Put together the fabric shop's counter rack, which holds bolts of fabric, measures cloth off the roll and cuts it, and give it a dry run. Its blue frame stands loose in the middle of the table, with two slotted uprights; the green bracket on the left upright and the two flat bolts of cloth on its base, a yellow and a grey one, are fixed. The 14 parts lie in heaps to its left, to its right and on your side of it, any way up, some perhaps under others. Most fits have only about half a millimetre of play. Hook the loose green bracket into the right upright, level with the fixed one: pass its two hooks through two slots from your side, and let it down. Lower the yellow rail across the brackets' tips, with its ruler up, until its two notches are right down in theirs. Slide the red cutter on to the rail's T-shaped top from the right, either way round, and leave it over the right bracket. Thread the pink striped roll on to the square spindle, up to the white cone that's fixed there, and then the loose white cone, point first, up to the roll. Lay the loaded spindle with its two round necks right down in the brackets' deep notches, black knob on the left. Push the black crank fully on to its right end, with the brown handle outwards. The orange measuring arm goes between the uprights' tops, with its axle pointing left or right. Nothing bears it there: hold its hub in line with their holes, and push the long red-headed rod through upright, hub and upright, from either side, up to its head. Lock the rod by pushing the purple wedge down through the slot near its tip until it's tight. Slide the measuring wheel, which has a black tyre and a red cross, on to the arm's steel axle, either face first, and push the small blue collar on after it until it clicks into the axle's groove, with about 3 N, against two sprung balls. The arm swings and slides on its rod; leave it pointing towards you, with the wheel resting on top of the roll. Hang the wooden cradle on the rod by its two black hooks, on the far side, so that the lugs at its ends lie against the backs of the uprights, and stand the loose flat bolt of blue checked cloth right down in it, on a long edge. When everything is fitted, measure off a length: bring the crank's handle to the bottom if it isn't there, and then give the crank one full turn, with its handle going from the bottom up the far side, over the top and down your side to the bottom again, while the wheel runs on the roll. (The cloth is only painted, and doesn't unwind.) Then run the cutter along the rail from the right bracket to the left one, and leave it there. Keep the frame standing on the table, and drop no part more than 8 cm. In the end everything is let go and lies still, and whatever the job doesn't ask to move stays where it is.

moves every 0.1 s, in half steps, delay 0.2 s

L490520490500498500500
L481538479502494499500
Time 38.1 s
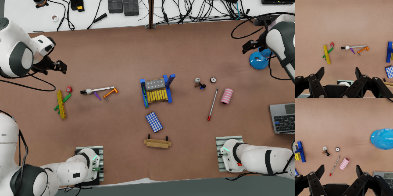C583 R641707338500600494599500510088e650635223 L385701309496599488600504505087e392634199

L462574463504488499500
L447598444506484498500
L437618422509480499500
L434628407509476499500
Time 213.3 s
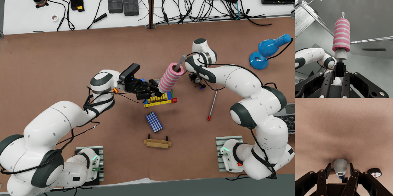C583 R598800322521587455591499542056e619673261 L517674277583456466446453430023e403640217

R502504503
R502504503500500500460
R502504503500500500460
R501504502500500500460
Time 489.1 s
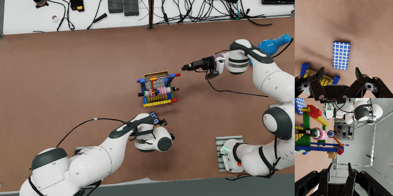C583 R554729325402498482503400494046e639650249 L513777241492598521415504447087e426642200

R498504501 L504542519505506507500
R497504502 L502528518505504504500
R497504502 L505514518504504502500
R497502502 L507506517
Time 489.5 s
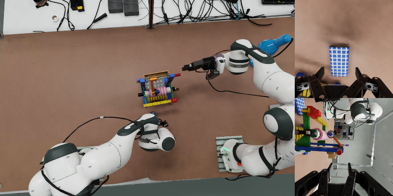C583 R554729324402499482502400495046e639650249 L514785240488597520412499452087e432646203

L507500517
L507500517
L504502517
L503502512
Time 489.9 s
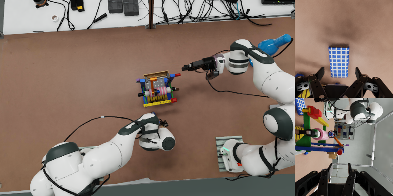C583 R554729324402499482502400494046e639650249 L514785240487597520412499452087e433646204

L503504508
L503504501
L502502496
L501500494
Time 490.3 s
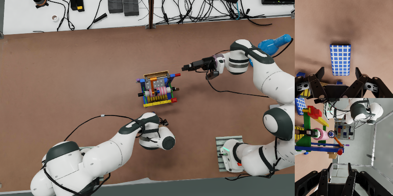C583 R554730324402499482502400494046e639650249 L514786243488597522412499453087e433647204

L501500497
L499498498
hold
hold
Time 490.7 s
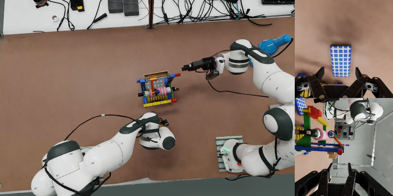C583 R554730324402499482502400494046e639650249 L515786242488597522412499453087e434647205

hold
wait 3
L496516505
L494534509
L492554513
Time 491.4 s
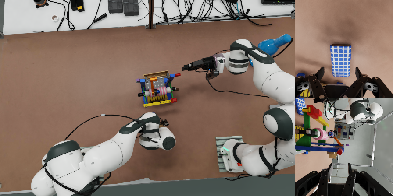C583 R554729325402499482502400494046e639650249 L514786242488597522412499453087e434647205

L493570515
L497572514
L497566514
L502552513
